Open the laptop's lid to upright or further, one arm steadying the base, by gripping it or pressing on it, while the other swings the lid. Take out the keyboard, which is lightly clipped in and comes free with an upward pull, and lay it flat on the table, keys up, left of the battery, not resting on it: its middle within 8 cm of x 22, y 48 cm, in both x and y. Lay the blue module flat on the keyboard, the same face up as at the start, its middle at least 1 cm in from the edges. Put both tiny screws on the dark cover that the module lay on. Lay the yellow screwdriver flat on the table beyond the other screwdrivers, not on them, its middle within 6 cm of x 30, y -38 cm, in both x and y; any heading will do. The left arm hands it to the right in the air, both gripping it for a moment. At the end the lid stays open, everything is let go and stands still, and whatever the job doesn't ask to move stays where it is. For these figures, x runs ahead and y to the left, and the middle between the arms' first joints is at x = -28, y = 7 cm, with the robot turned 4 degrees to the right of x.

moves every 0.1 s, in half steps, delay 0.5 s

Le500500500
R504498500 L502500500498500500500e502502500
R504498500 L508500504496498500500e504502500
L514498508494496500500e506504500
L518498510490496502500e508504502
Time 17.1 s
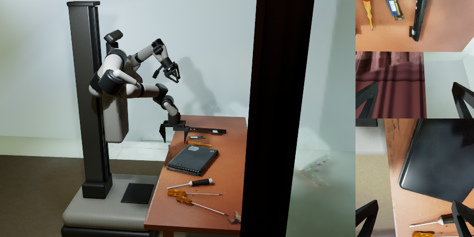C519 R496666647503600499600497491089e435580598 L500618756556583494510500600089e418613804

L522496512488494500500e510506502
L526496514486492500500e512508500
L530494514486492500500e514508502
L534492518484492500500e518508502
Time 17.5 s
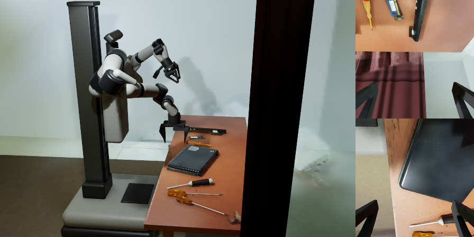C519 R496666647503600499600497491089e435580598 L501619757556583494509501600089e419614804

L536494516482492502500e520508502
L540496516480490502500e522510500
L542496514480490502500e524510500
L544496512478492502500e526512500
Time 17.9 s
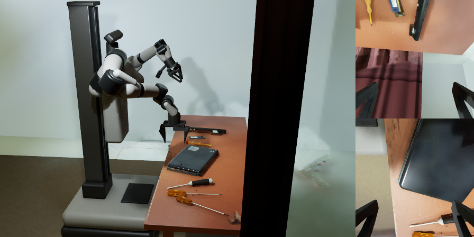C519 R496666647503600499600497491089e435580598 L506619760555583490505509599089e421615804

L546496510478492502500e528510498
L548498506478492502500e530510498
L548500500476494502500e532510498
L548504496476496504500e536508496
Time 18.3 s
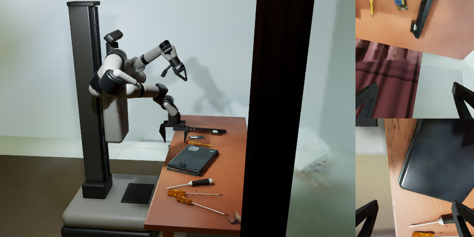C519 R496666647503600499600497491089e435580598 L514620763553583483499521598089e426616805

L550504490478498504500e540506494
L550504480478498504500e542504494
L550504472478500506500e544502492
L548508464480502508500e548500490
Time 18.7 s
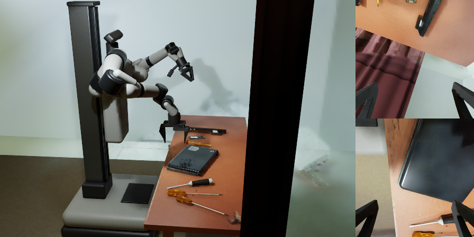C519 R496666647503600499600497491089e435580598 L521621764551582475494533594089e431618804

L546508456482504508500e548498488
L544506446484506506500e548496486
L540508438486506506500e548492486
L534510430488508508500e550488484
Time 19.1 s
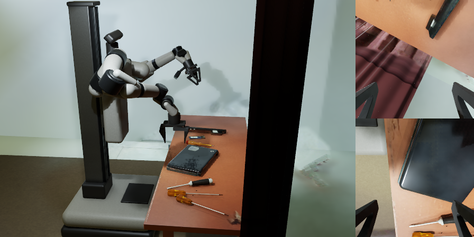C519 R496666647503600499600497491089e435580598 L532625760546580462490547588089e440619803

L528512424490512510500e550484482
L522512420494514508500e552482480
L516512414496514508500e548478478
L508514412498514508500e548476478
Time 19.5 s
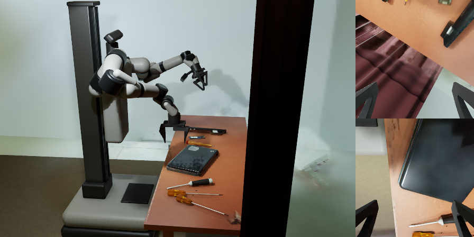C519 R496666647503600499600497491089e435580598 L540630750538579452490555583089e449618801

L502518414502516508500e546472476
L494520416506518506500e544470474
L488522418508518504500e540468474
L480524422510518504500e538464474
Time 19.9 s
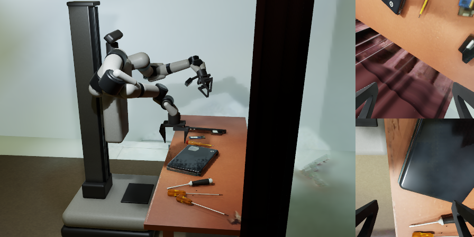C519 R496666647503600499600497491089e435580598 L543635735526580446492557582089e458615797

L476528432514518504500e534462474
L472530442516518504500e532462474
L470532450516516502500e528462474
L468536458518516500500e524460474
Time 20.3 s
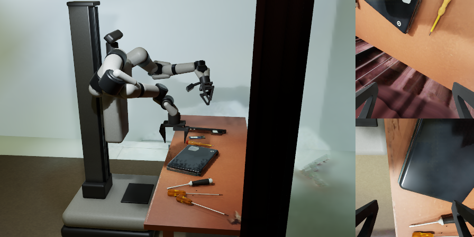C519 R496666647503600499600497491089e435580598 L541642720515584447498554584089e466610793

L468538470520518500500e522460474
L470536480520516498500e520462474
L472534490520516498500e516462476
L472536498520514498500e514464478
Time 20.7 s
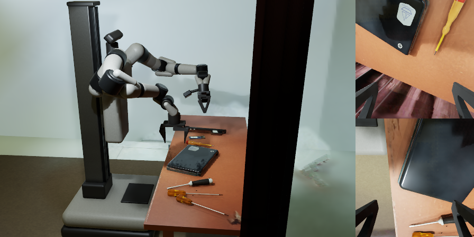C519 R496666647503600499600497491089e435580598 L534650708504589456507544589089e472603788

L476534506522514496500e512466478
L478530510520512496500e508466480
L484528514518510496500e508468482
L488524518518510496500e506472484
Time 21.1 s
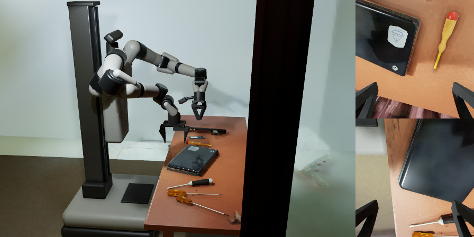C519 R496666647503600499600497491089e435580598 L525660703498596471519529594089e476595783

L490522518516510496500e504476486
L492516516512508496500e502478488
L494514516510506496500e500480490
L496510514510504496500e500484492
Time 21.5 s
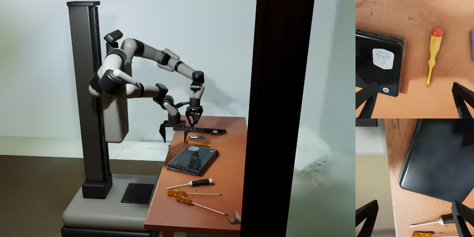C519 R496666647503600499600497491089e435580598 L520668706497599486527514595089e478589779

L498508510506504496500e502490494
L500504504e502494496
Le502496496
hold
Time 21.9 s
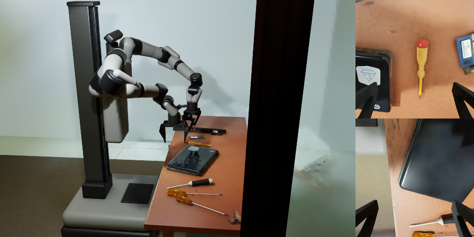C519 R496666647503600499600497491089e435580598 L517672711498600497533504594089e479585777

hold
hold
hold
hold
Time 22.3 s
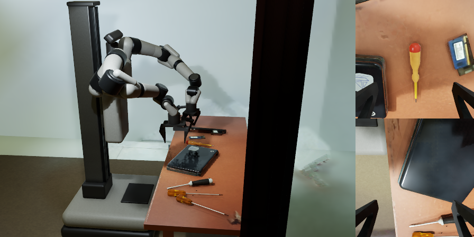C519 R496666647503600499600497491089e435580598 L517673712500600499535501594089e479584776

hold
hold
hold
L500514502502500500492
L498528502502500500492
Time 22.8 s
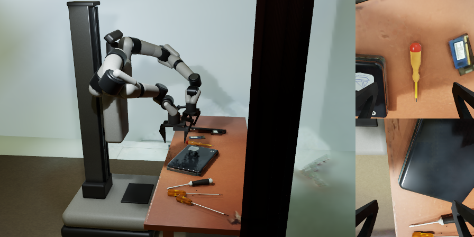C519 R496666647503600499600497491089e435580598 L517673712500600499535501594089e479584776

L494558500500498502472
L488584500500496504477
Re504478508 L486586502500498504480
Re506476510 L486570498500500502494
R506494500 L492552496
R508496502 L492546496
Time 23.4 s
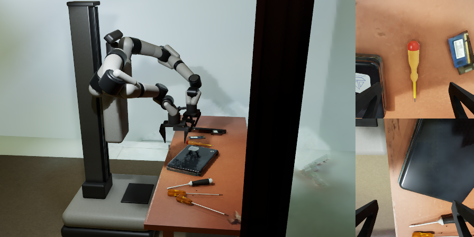C519 R496666647503600499600497491089e435579598 L518678712502600500534499594069e480586775

R504502508502494498500 L494536498
R510500514504488496500 L494526498
R530494530508474488495e508480510 L496512498498500502463
R544492540510464484495e510478512 L496506498498500502463
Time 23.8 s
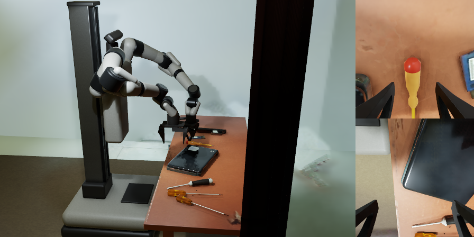C519 R496666647503600499600497491089e435578599 L517692713501600501533499594049e481594774

R556486550514454480491 L498490500500500502477
R560486556516450476494 L498480500500500502494
R560488552516450476492 L498454500500498502494
R554492554516450478495 L498430502502500500494
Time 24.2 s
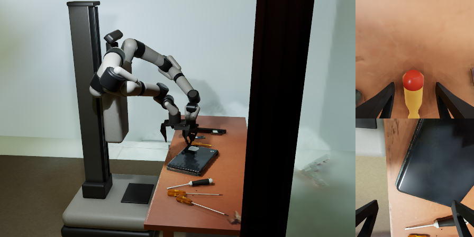C519 R499666651507600503600493501087e436577599 L517697713501600500533499594035e481598773

R552494556518450478492 L506428504494500502504
R552492556518450478495 L510438502484498506500
R552492558518450480492 L518454492466494512500
R554492560518448480495 L524462486454492514500
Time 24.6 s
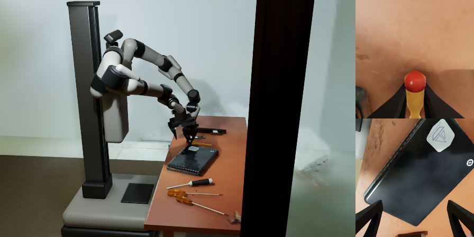C519 R510663662518597518591477534076e439577601 L516694711500600499532501595019e481596773

R554490564520448478492 L530472486450490514500
R552490566520448480494 L520482490448492518500
R546492566518452482492 L520482488452494518500
R546492566518454484495 L520482488456494516500
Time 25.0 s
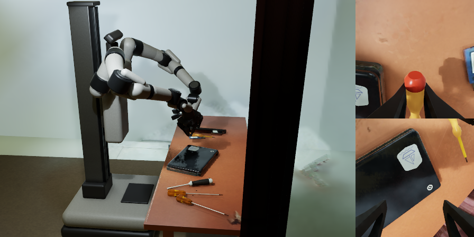C519 R521661672523590536568459561066e445583602 L518681709496599486532514594019e480591776

R532508566514466490500 L510490490470496512500
R526522562510480494500 L502494488480498510500
R508526554508488498500 L496498492490500506500
R502528540506496502500
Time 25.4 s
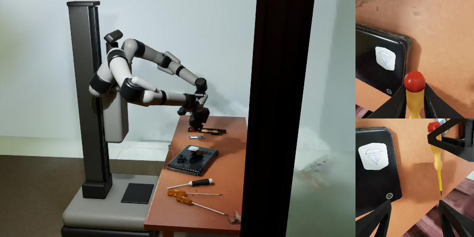C519 R533659683520582553535443574055e456592607 L525674705489587451523550584019e478595779

R500510520
R502500508
R502494506
R502492504
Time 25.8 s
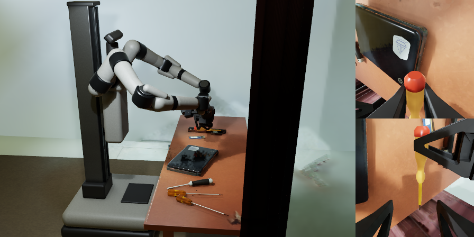C519 R538663694515578561518437576053e465600615 L527673704486577438517563575019e479600779

R502494504
R502494504
R500494504
R500494504
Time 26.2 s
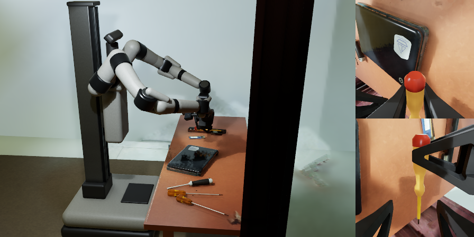C519 R538665696515577562518437575053e466603617 L527673704486577438517564575019e479601779

hold
hold
hold
hold
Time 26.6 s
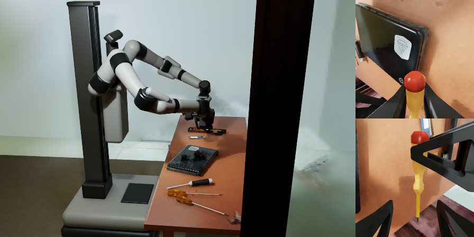C519 R539664696516577562518436575053e466603617 L527673704485577438517564575019e479601779

hold
R500512512500500500494
R502524524500500500494
R502532534500500500491
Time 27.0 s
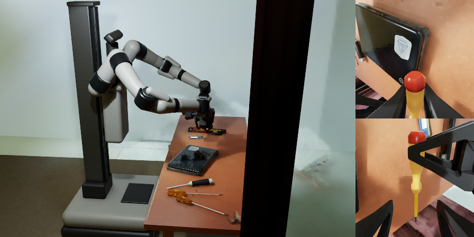C519 R539664696515577562518436574053e467603617 L527673704485577438517564575019e479601779

R500538532500500502494
R500534526500500502491
R502528522500500500494
R500518512500500500472
R500510504500500500475
R500504500500500500487
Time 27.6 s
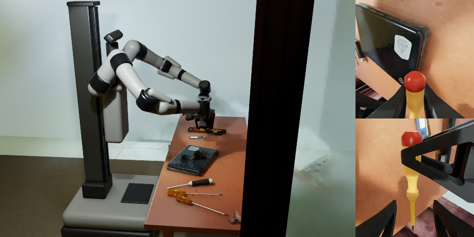C519 R540669701515577563519436574041e468605620 L527673704485577438517564575019e479601779

R500500502500500500492
R500500502500500500492
R500500502500500500492
hold
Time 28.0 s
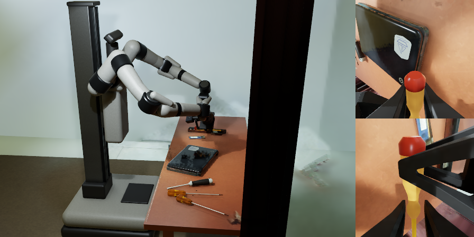C519 R540672704515577562519436574020e469608622 L527673704486577438517564575019e479601779

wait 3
L500498500500500500532
L500500500500500500532
L502500500500500500522
R502500494 L502500500500500500505
R502500494
R500500496
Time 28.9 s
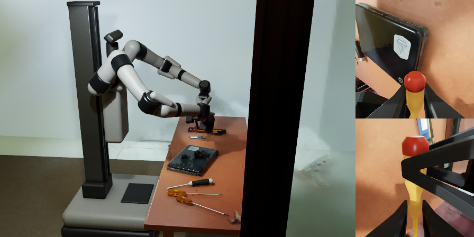C519 R540672704515577562519436574018e469608622 L527673704486577438517564575024e479601779

hold
L502486508
L504474520
R500500484 L508466530504502496500
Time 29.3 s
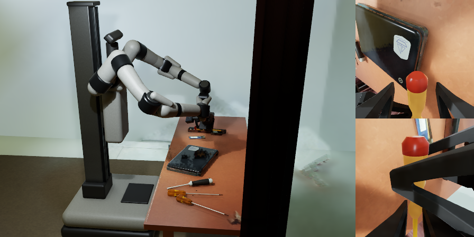C519 R540672704515576563519436574018e469609623 L527673704485577438517564575050e478600779

R500498468 L510460536506506492500
R500498422498502500490 L504472518512518482505
R505494388498506500490 L496490502520526472505
R519492360496526502490 L488498488524534464508
R527498354496544506490 L490502486526540460505
R529502356494556510490 L492506490528540458507
